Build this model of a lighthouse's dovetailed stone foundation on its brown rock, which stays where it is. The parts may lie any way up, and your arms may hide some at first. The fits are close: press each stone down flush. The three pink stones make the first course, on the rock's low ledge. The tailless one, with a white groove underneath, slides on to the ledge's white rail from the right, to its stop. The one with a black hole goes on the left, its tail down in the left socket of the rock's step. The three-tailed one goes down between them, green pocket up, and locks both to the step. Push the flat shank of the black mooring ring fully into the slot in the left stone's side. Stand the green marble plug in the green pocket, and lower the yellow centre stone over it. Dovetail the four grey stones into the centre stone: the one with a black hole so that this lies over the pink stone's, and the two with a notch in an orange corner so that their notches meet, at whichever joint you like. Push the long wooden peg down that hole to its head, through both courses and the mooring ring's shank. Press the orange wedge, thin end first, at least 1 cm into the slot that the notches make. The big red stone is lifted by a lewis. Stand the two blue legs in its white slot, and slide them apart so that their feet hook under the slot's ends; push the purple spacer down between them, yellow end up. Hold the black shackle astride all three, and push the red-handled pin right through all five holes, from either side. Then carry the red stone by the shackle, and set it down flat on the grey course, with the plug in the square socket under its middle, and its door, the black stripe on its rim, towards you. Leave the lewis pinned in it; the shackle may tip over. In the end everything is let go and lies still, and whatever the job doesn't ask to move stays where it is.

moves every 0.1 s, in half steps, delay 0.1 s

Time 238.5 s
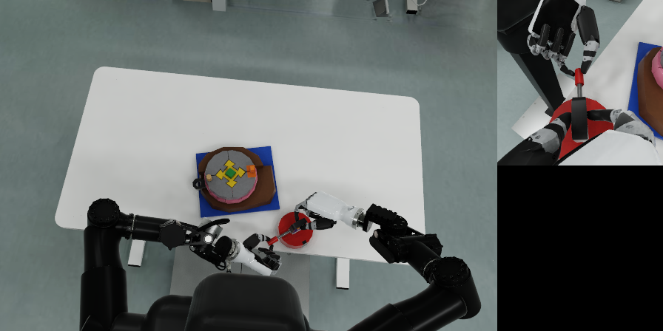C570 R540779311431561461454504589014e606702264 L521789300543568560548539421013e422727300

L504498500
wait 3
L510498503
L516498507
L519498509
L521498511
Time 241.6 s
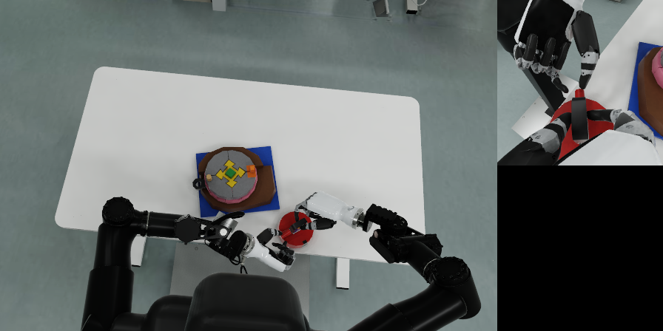C570 R540779311431561461454504589014e606702264 L530785303543568559547539421020e430727301

L479490485
L481494489
L488498495
L496500500
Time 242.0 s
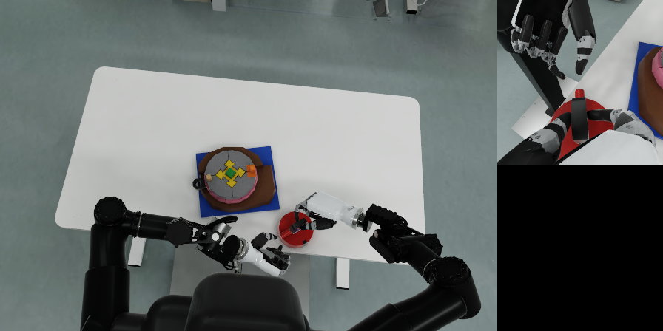C570 R540779311431561461454504589014e606702264 L526783300544568559547539421020e426725301

hold
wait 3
L491492513506500502500
L482482527514502503500
R500482500 L469464550524502506500
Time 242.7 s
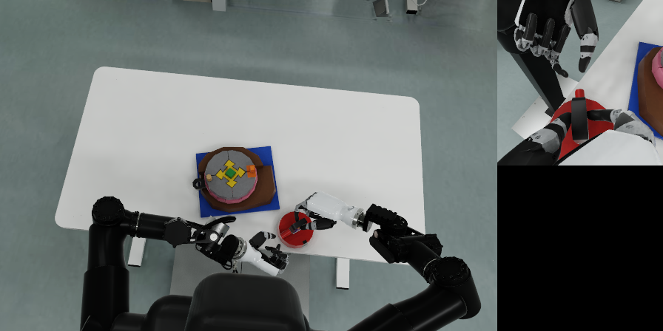C570 R540779311431561461454504589014e606702264 L524783301543566561547542422020e425724301

R500466500 L458452567533500508500
R498446506 L447440585543500509500
R495438510e514480469 L440434594547500511500e466412498
R485436521504504500490e512484471 L436432598549502513500e467406492
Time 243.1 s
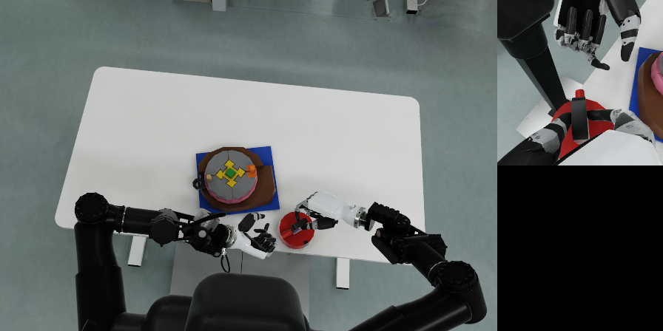C570 R539772311431561460453505588014e607699262 L515773315540552576543563435020e419715301

R481448521502508500490 L434430598553502515500
R466438528502508500490 L426440593557504518500
R456428535504508500490 L419450589560508524500
R448432541504510502490 L409462584564510530500e464448474
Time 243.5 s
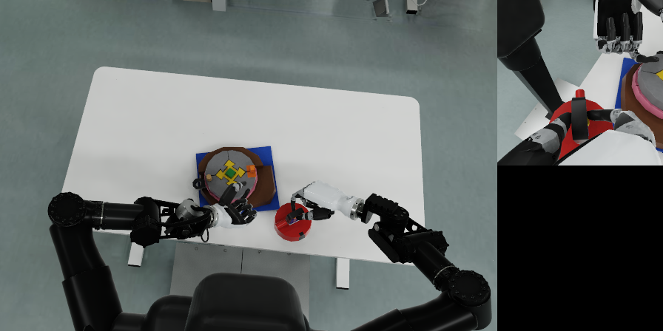C570 R536763315430562463458506591014e608696258 L503761333538526589534586461020e412702299

R443442544504512500490 L403468582568512534500e466454474
R433458544502510500490 L398472574570516538500
R429466547502510500490 L392478571573516542500
R427482549502512498490 L391478551573518550500
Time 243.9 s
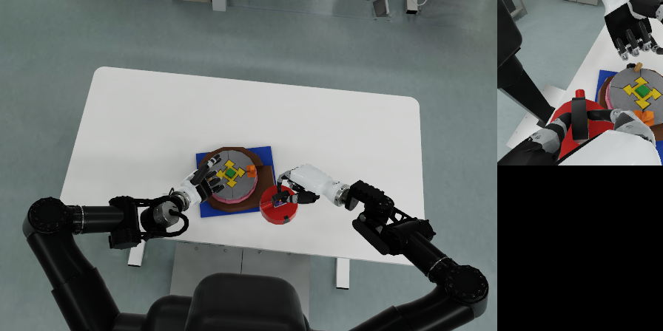C570 R525752324427562471467505594014e605692262 L484754350546488588508599509020e405694294

R423488549504512500490 L390472537573520554500
R421492549502512500490 L399460512568522560500
R423494549502512500490 L403452494566522566500e438486438
R423494549502512500490 L412450473562526568500e433486422
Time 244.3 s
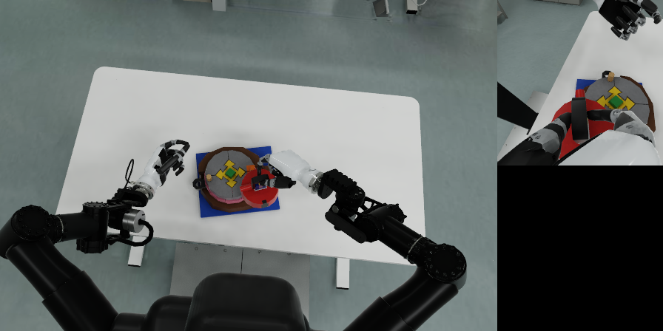C570 R510750337425564481480505598014e596692274 L462746357574470560475571566020e395691285

R423494549502512500490 L401464462559522572500
R429494545502510500490 L403480448555522577500
R434494536502508500490 L412490437551524577500
R452500527502506500490 L413510427543524579500e444508371
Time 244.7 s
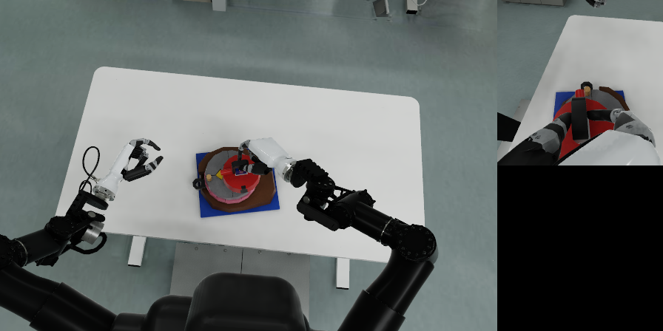C570 R497751347425565489490505599014e585694283 L445742346595499532468518593020e384687268

R463504518502504500490 L415522421541522580500e437552334
R479510511 L408540412537520584500e448592305
R488512505 L396556402538520592500e469598298
R496506502 L400558412535516584500e491582328
